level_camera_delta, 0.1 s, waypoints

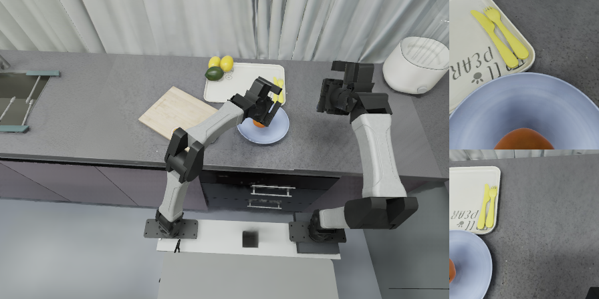R 324 644 519, 2 68 74, 99 7 -8, 44. L 135 797 599, 45 70 55, 77 0 -64, 64. Camera 861, -1 87 49, 100 2 0

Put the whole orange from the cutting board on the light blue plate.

R471525481490519526501 L508523498498504500509
